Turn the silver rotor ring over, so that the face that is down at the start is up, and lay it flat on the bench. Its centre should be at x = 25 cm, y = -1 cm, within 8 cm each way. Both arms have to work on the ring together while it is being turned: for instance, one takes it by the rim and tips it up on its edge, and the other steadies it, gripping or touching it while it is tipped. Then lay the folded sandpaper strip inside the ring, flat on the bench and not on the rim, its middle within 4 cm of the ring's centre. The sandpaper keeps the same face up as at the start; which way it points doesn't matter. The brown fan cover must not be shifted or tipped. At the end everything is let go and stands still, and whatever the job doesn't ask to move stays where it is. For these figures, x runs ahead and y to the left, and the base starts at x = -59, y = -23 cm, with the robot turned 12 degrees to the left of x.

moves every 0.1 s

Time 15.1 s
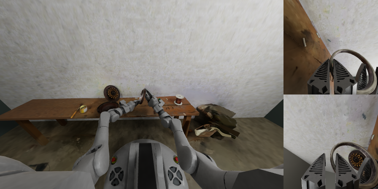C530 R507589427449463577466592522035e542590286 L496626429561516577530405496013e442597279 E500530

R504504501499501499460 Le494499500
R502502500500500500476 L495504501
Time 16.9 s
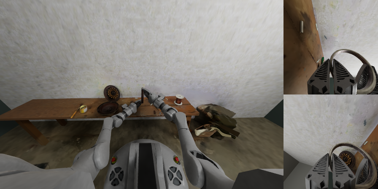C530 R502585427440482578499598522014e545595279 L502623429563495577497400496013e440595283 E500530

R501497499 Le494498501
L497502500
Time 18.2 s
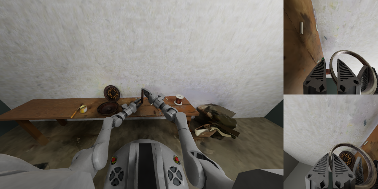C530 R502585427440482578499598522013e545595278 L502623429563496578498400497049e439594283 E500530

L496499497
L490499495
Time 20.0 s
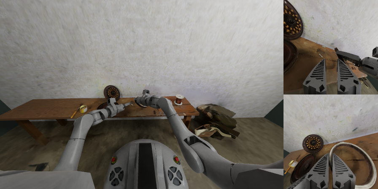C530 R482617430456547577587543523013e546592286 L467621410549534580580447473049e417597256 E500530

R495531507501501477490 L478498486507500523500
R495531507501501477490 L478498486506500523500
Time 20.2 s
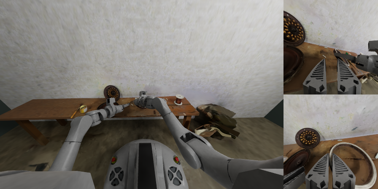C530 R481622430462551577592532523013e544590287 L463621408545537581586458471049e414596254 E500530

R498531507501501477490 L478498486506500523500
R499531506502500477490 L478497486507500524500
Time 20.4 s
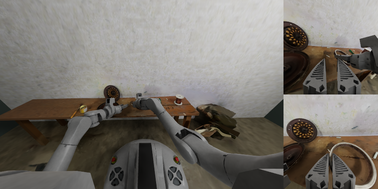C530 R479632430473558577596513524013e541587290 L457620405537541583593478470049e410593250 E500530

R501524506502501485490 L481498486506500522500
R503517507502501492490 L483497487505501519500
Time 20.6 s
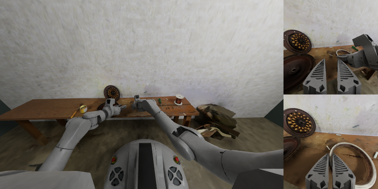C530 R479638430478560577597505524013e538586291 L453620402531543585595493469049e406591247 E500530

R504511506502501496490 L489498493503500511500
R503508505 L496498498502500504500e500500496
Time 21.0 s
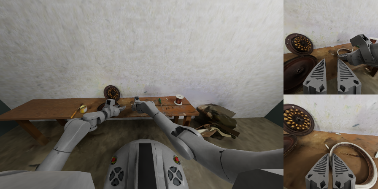C530 R479641432479560578597503524013e538585291 L452620401529544585595500468049e405590246 E500530

R502504501 L499497500
R502504501 L499497501
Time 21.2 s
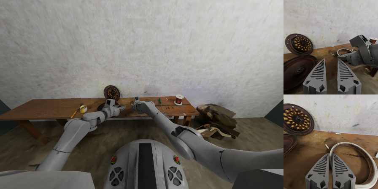C530 R479642432479560578597503523013e538585291 L452620401529544585595500468049e405590245 E500530

R503503501 L498498501
R503502501
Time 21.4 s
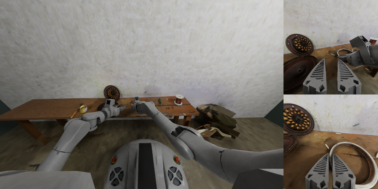C530 R479642432479560578597503524013e538585291 L452620401528543586595500468049e405590245 E500530

R503502501
R503502501
R503501501
R503501501
R503501501
R503501501
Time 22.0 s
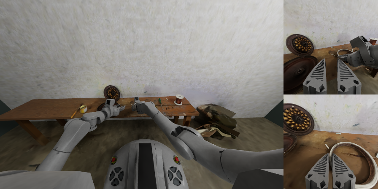C530 R479642432479560578597503524013e538585291 L451619401528543586595500468049e405590245 E500530

R503501501501500498528
R503501501501500498528
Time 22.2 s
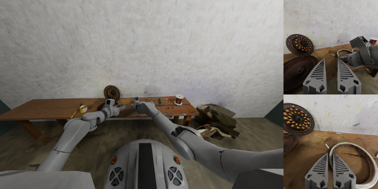C530 R479642432479560578597503524027e538585291 L451619401528543586595500468049e405590245 E500530

R503501501501501499521
R503500501
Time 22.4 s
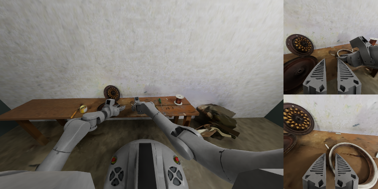C530 R479642432480559578597502524038e538585291 L451619401528543586595500468049e405590245 E500530

R502500500
hold
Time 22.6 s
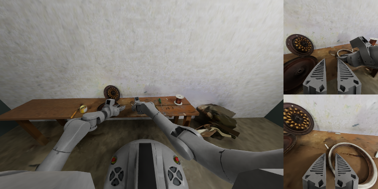C530 R479642432480559578597502523038e538585291 L451619401528543586595500468049e405590245 E500530

hold
R502485494
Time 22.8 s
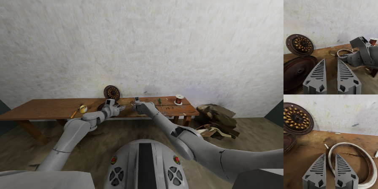C530 R479641432481559578597501523038e538586290 L451619401528543586595500468049e405590245 E500530

R504469488
R522472482499503500500
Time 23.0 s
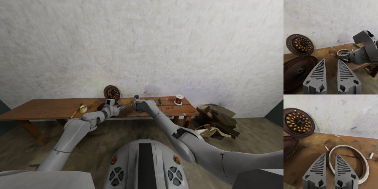C530 R482634429482559579598501522038e539588288 L451619401528543586595500468049e405590245 E500530

R539482478500506499500
R549495477500507499500
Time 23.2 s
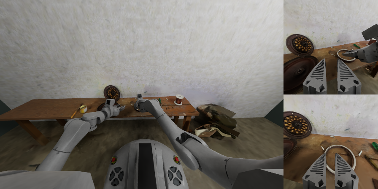C530 R488630427485558580598500518038e541590286 L451619401528543586595500468049e405590245 E500530

R552503478500508500500
R555505479500509499500
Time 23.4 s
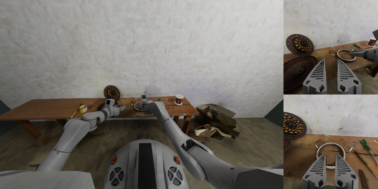C530 R502630422491557581599500511038e545595279 L451619401528543586595500468049e405590245 E500530

R554505478499508499500
R553506478499508500500
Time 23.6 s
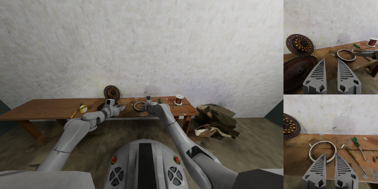C530 R514630418497557582600499504038e548598274 L451619401528543586595500468049e405590245 E500530

R553507479500508499500
R546513480500507499500
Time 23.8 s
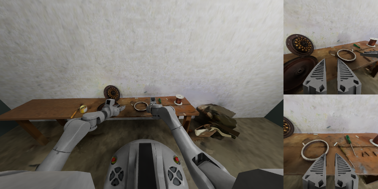C530 R522631416501557582600499500038e550600271 L451619401528543586595500468049e405590245 E500530

R540518481500507499500
R530515486500506500500
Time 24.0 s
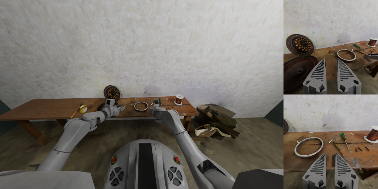C530 R531635411506557582600498494038e553602265 L451619401528543586595500468049e405590245 E500530

R522511490500504500500
R513505496
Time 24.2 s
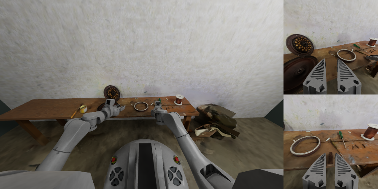C530 R535637410507557582600498492038e554602263 L451619401528543586595500468049e405590245 E500530

R506501499e496501495
R503498500e495500497
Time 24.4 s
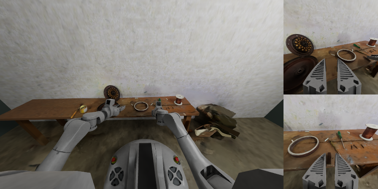C530 R536637410508557582600498491038e554602262 L451619401528543586595500468049e405590245 E500530

R499500499
hold
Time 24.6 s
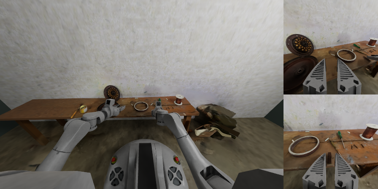C530 R536637410508557582600498492038e553602262 L451619401528543586595500468049e405590245 E500530

hold
R500502500
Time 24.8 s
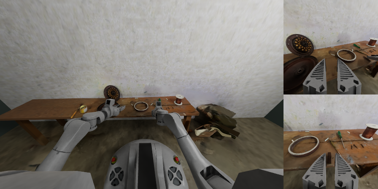C530 R536637410508557582600498491038e553602262 L451619401528543586595500468049e405590245 E500530

R498504501
R498505502500501501500
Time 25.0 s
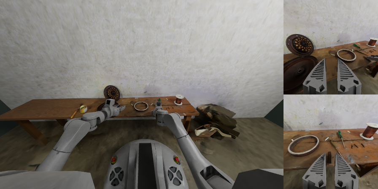C530 R536638410508557582600498491038e553602262 L451619401528543586595500468049e405590245 E500530

R497503503
R497502503
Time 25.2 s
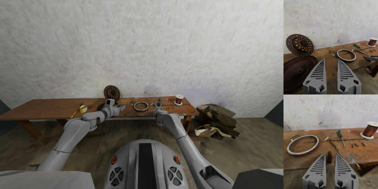C530 R536639410508558581600499491038e553602262 L451619401528543586595500468049e405590245 E500530

R496503503
R496502503501501500500
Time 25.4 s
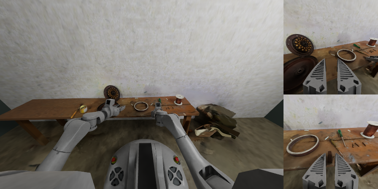C530 R535640410509557581600499490038e553602262 L451619401528543586595500468049e405590245 E500530

R496502503
R497502504
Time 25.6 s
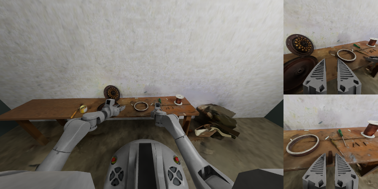C530 R535641410509557581599499490038e552602262 L451619401528543586595500468049e405590245 E500530

R497502504500501501500
R497500503e493499500
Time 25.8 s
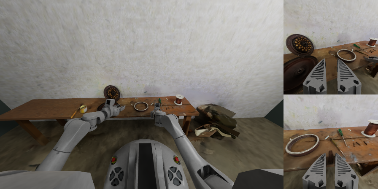C530 R534642411509558581599500489038e551602262 L451619401528543586595500468049e405590245 E500530

R498499502
R500501501
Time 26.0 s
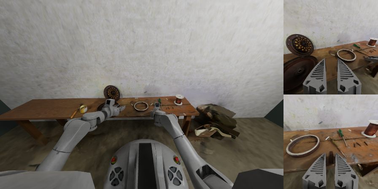C530 R534641411509557581599500489038e550602262 L451619401528543586595500468049e405590245 E500530

R501504500
R501504501
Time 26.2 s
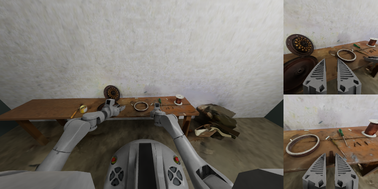C530 R534642411509558581599500489038e550602262 L451619401528543586595500468049e405590245 E500530

R501503501
R501503500
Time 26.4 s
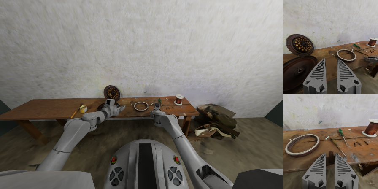C530 R534642411509558581599500489038e550602262 L451619401528543586595501468049e405590245 E500530

R501504500
R500500500
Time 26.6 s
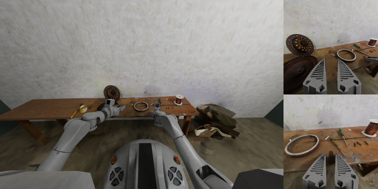C530 R534642412509557582599501489038e551602262 L451619401528543586595501468049e405590245 E500530

R500500500
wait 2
R500502500
R500504500
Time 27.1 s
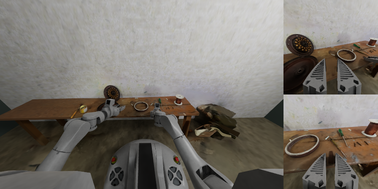C530 R534642412509557582599501489038e551602262 L451619401528543586595501468049e405590245 E500530

R500504500500500500473
R500503499500500500473
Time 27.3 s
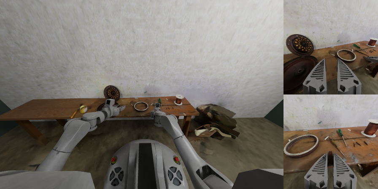C530 R535643412509557582599500488019e551602262 L451619401528543586595501468049e405590245 E500530

R498503499500500500488
R498503499
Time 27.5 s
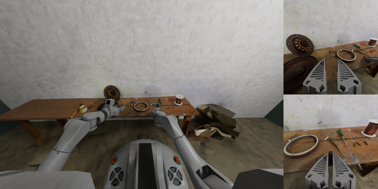C530 R535643412509557582599500488015e551602262 L451619401528543586595501468049e405590245 E500530

R498503499
R498502499
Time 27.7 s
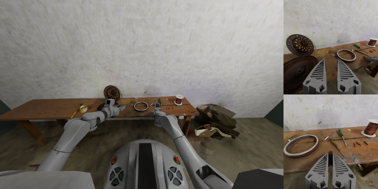C530 R535643412509557582599500488015e551602262 L451619401528543586595501468049e405590245 E500530

R498503498499499500506
R498503498
R498502499
R498503499
R498503498
R498503498
R498502499
R498502499
R498491499
R498479498
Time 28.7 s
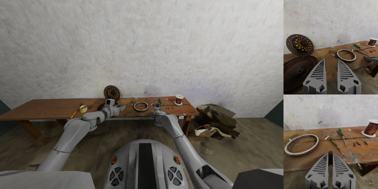C530 R534641411509558581599500489015e550602263 L451619401528543586595501468049e405590245 E500530

R487467507501498501500
R475462515501496501500
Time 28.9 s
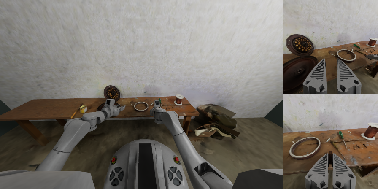C530 R532635413508558581600500490015e548601265 L451619401528543586595501468049e405590245 E500530

R461474524501495500500
R451488530501494500500
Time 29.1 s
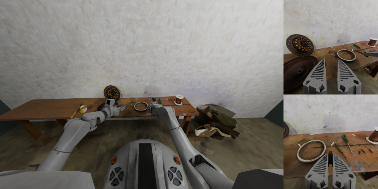C530 R523632417504558582600500495015e545598271 L451619401528543586595501468049e405590245 E500530

R450495532500495500500
R451493534501496500500
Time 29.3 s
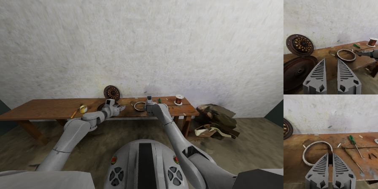C530 R513632423502558581600500498015e541595277 L451619401528543586595501468049e405590245 E500530

R450498532502495501500
R453505531501495501500
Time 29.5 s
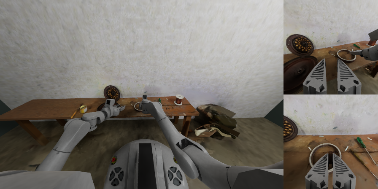C530 R503633429498558581600501502015e538591282 L451619401528543586595501468049e405590245 E500530

R472516520
R488522510
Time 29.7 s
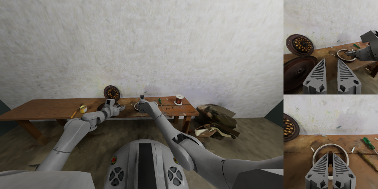C530 R498637432497558581600501503015e536588285 L451619401528543586595501468049e405590245 E500530

R497520503
R499511502
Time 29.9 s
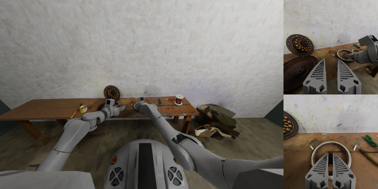C530 R498641433497558581600501503015e536588285 L451619401528543586595501468049e405590245 E500530

R499505502
R500503502
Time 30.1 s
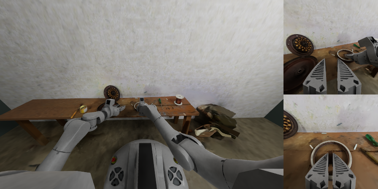C530 R498643433497558581600501503015e536588285 L451619401528543586595501468049e405590245 E500530

hold
Re505501502
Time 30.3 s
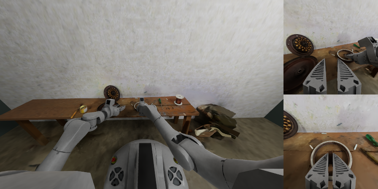C530 R498643433497558582600501503015e536588285 L451619401528543586595501468049e405590245 E500530

Re505501502
hold
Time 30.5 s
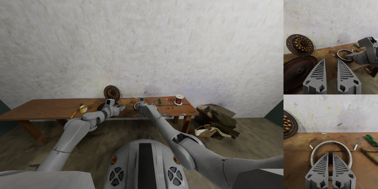C530 R498643433497558582600501503015e537589286 L451619401528543586595501468049e405590245 E500530

hold
hold
hold
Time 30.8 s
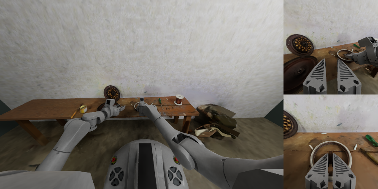C530 R498643433497558582600501503015e537588286 L451619401528543586595501468049e405590245 E500530

R499500500500500500523
R499500500500500500523
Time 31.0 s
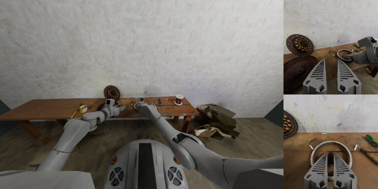C530 R498642433497557582600501503029e537588286 L451619401528543586595501468049e405590245 E500530

R500500500500500500514
hold
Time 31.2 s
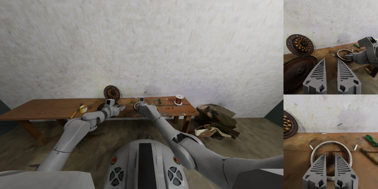C530 R498642433497557582600501503036e537588286 L451619401528543586595501468049e405590245 E500530

hold
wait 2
R500488494503500500500
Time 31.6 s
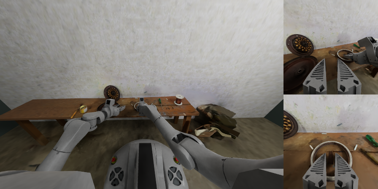C530 R498641433497557582600501503036e537589285 L451619401528543586595501468049e405590245 E500530

R501476489505500500500
R501470479506500499500
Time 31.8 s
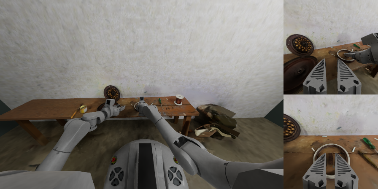C530 R498637432497554584600501503037e538591283 L451619401528543586595501468049e405590245 E500530

R502467474507500499500
R502471472507500500500
